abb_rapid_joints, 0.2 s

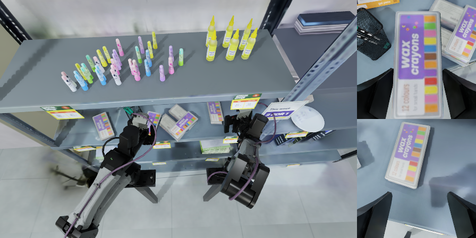R joints -31 54 13 10 -42 -22, 268 -273 90, 89 24 -38, 25 -97 -1, 86. L joints -30 13 19 -31 -11 -6, 194 156 142, 87 -27 -41, -29 -96 1, 73. Camera -199 15 880, 52 -1 -85, -3 -100 -1
T_ROB_R: MoveAbsJ [-31.5,54.0,12.6,10.3,-41.9,-21.6], vmax, fine, tool0;
T_ROB_R: g_MoveTo 86.3;
T_ROB_L: MoveAbsJ [-29.5,12.9,19.0,-30.6,-11.3,-5.9], vmax, fine, tool0;
T_ROB_L: g_MoveTo 72.9;

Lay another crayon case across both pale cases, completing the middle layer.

T_ROB_R: g_MoveTo 87.0;
T_ROB_L: MoveAbsJ [-27.6,22.7,17.1,-10.8,-3.5,-1.3], vmax, fine, tool0;
T_ROB_L: g_MoveTo 59.6;
